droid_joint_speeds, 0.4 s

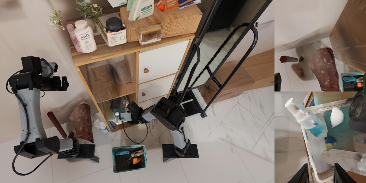R joints 51 115 44 14 -7 -49, 236 9 495, 25 48 -84, 93 12 34, 31. L joints 13 77 99 -83 5 10, 280 359 864, 48 2 -88, 3 -100 0, 98. Camera -138 -42 1548, 48 -1 -88, -1 -100 1

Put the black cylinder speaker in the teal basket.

[0.24, -0.17, 0.09, -0.03, 0.42, 1.51, 0.53, 0.00, 0.00, 0.00, 0.00, 0.00, 0.00, 0.00]
